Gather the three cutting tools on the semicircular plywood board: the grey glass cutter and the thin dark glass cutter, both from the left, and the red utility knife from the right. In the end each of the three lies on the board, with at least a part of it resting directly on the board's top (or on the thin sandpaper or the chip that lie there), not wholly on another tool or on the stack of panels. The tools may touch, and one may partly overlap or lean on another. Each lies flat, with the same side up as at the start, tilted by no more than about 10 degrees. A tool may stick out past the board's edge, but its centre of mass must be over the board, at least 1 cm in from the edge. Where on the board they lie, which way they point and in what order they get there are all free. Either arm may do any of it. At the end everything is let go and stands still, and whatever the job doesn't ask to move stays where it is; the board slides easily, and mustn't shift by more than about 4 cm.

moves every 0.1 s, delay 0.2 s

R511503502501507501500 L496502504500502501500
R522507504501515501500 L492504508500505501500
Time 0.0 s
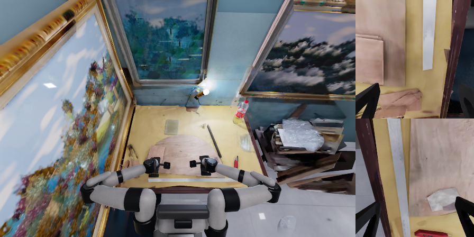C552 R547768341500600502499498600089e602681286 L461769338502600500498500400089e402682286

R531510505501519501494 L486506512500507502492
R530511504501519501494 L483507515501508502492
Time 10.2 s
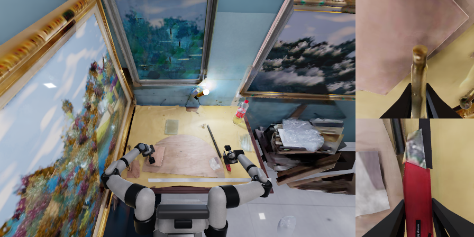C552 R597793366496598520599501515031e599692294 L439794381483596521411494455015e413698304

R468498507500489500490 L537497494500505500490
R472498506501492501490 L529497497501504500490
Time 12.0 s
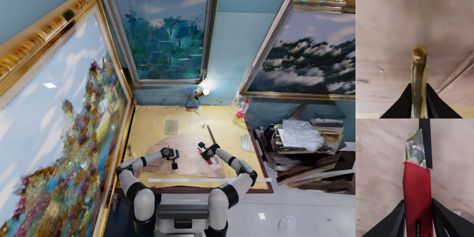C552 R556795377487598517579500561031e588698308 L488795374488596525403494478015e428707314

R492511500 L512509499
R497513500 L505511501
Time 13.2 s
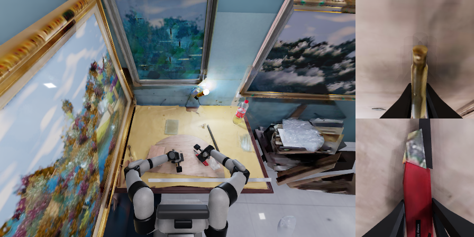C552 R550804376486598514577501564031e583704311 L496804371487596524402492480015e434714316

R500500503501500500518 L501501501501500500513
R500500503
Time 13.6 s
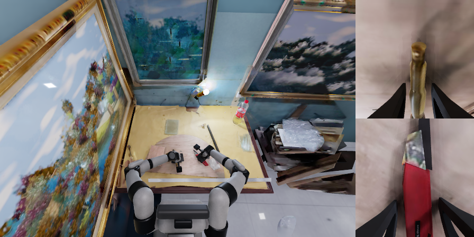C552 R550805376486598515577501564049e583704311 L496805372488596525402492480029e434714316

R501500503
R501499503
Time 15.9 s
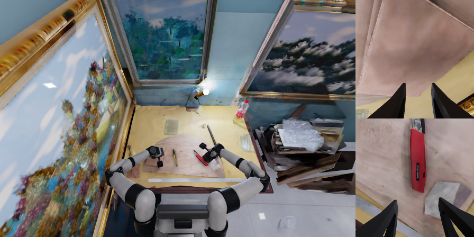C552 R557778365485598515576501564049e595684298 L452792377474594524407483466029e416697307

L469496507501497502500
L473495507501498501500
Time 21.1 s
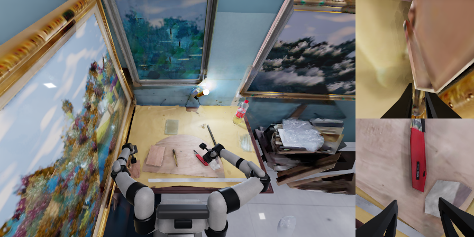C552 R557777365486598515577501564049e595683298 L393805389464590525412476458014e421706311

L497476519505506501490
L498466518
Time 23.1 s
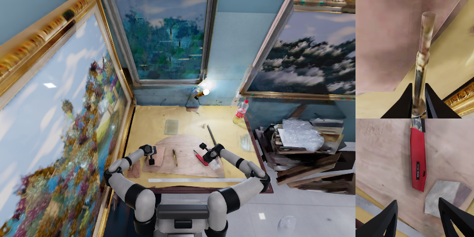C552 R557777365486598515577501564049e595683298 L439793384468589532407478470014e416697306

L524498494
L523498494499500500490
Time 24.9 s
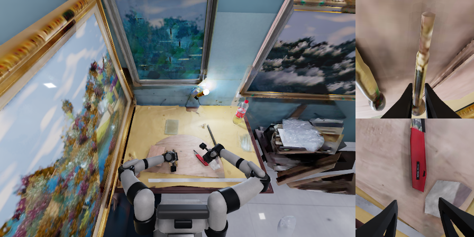C552 R557777365486598515577501564049e595683298 L481800372471591531406479474014e429708314

L502506500
L501505500
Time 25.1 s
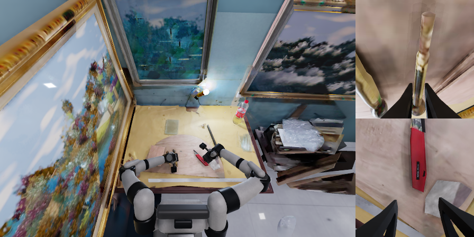C552 R557777365486598515577501564049e595683298 L482801372471591531406478474014e430709314

L501505500
L500505500
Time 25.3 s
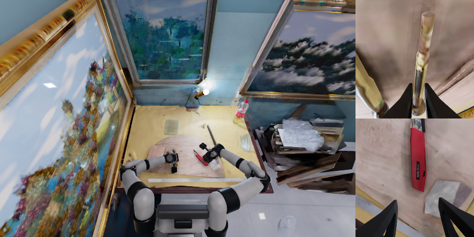C552 R557777365486598515577501564049e595683298 L482802372471591531406478474014e430710314

L500505500
L499503499500499501516
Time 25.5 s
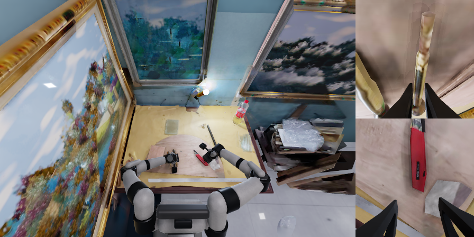C552 R557777365486598515577501564049e595683298 L482803372471591531406478474014e430710314

L499502500500499501516
L498501500500500501513
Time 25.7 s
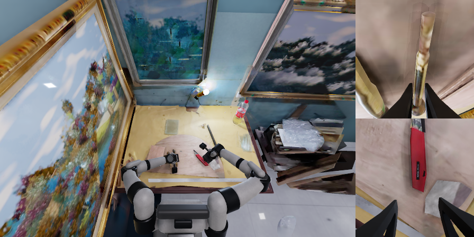C552 R557777365486598515577501564049e595683298 L483803372471591531406478474021e431711315

L498501500
L497501500
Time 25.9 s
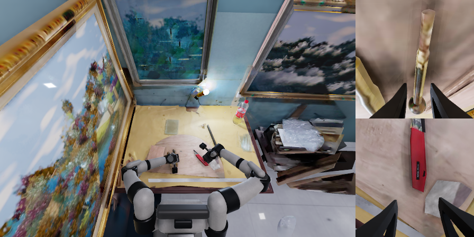C552 R557777365486598515577501564049e595683298 L483803372470591531406478474028e431711315

L497500500
L498500500
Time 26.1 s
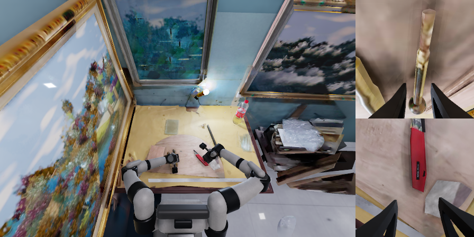C552 R557777365486598515577501564049e595683298 L483804372470591530406478474028e431711315

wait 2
L499488500
L499475500
L497461496
L491455494
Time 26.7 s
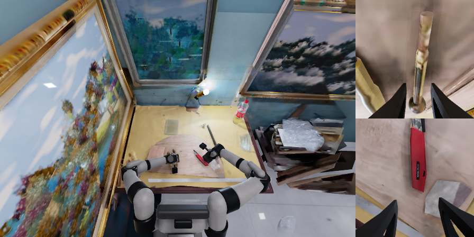C552 R557777365486598515577501564049e595683298 L484800371471591531406478475028e430708315

L484458485
L479463477
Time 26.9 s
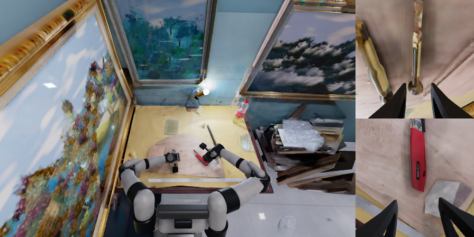C552 R557777365486598515577501564049e595683298 L483789369472591531405479476028e426702313

L478470474
L479471478
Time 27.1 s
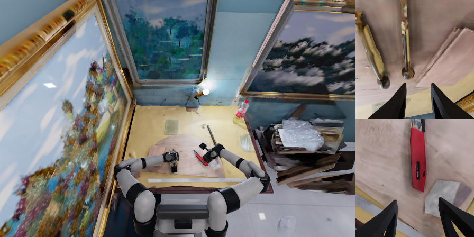C552 R557777365486598515577501564049e595683298 L480782363472591531405478476028e421696310

L486482489
L493493497e498488497
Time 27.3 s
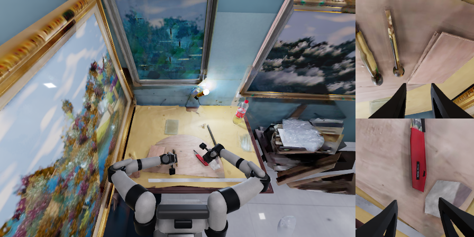C552 R557777365486598515577501564049e595683298 L477778360471591531405478476028e418692308

L496500500e502494501
hold
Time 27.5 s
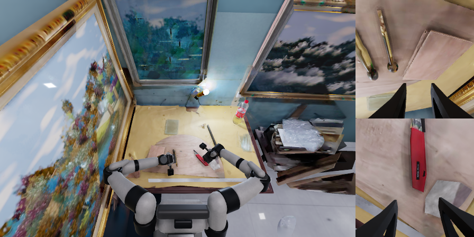C552 R557777365486598515577501564049e595683298 L475776359470590531406477475028e417690306

L503497501
L503498501
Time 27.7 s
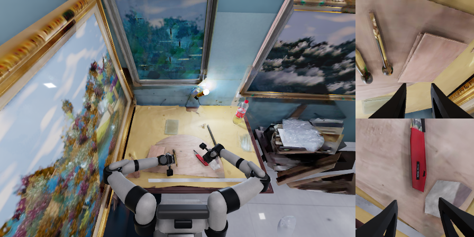C552 R557777365486598515577501564049e595683298 L474777359469590530406476475028e417689306

L502498501
L501499501
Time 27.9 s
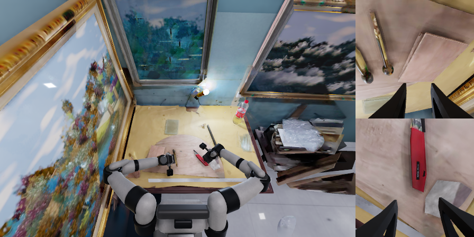C552 R557777365486598515577501564049e595683298 L474777359469590530406476474028e417689306

hold
hold
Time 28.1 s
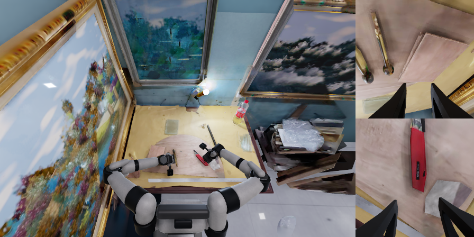C552 R557777365486598515577501564049e595683298 L474777359469590530406476474028e417689307

hold
hold
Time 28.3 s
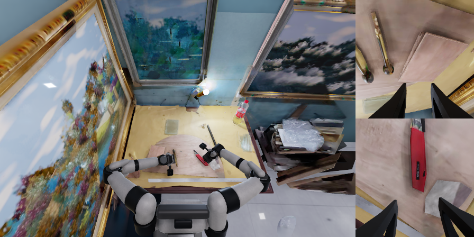C552 R557777365486598515577501564049e595683298 L474777359469590530406476474028e417689307

hold
hold
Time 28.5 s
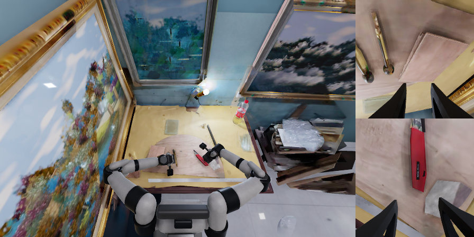C552 R557777365486598515577501564049e595683298 L475776359469590530406477474028e417689307

hold
hold
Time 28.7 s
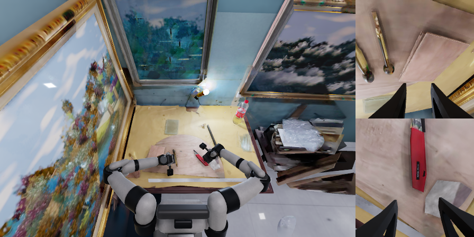C552 R557777365486598515577501564049e595683298 L475776359469590530406477474028e417689307

hold
hold
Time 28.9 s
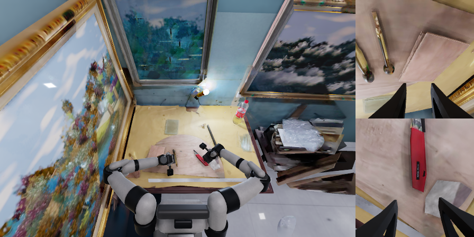C552 R557777365486598515577501564049e595683298 L475776359469590530406477474028e417689307

hold
hold
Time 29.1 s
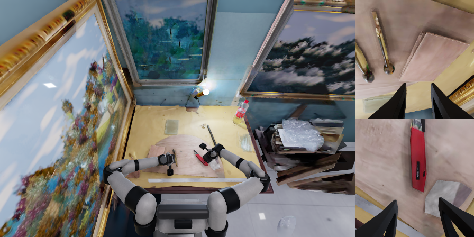C552 R557777365486598515577501564049e595683298 L475776359469590530406477474028e417689307

hold
hold
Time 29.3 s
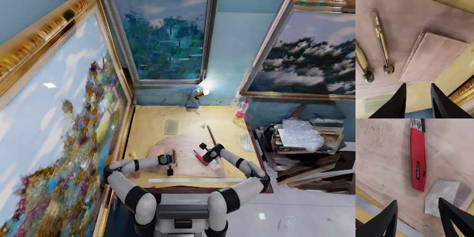C552 R557777365486598515577501564049e595683298 L475776359469590530406477474028e417689307

done
